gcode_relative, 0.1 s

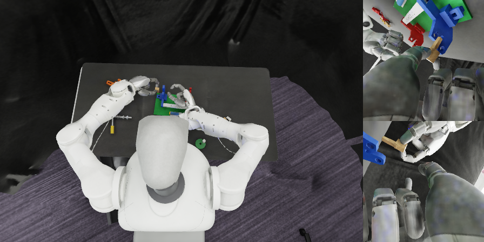R 501 -7 148, 39 91 -11, -88 41 24, 28, tips -39 -80 196, -36 -115 195, -17 -77 100, 3 -78 93, 23 -84 83. L 531 71 113, -4 -63 -78, 99 -14 5, 13, tips -41 83 194, -40 104 194, -20 75 101, 1 77 96, 18 80 85. Camera -9 -42 1240, 30 -2 -95, -2 -100 1

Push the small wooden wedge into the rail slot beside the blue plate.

T1 G91 G1 X0.5 Y2.6 Z0.0 A0.0 B0.0 C0.0 S29.4
T2 G91 G1 X-0.5 Y0.4 Z-3.3 A-0.8 B0.3 C0.4 S0.0
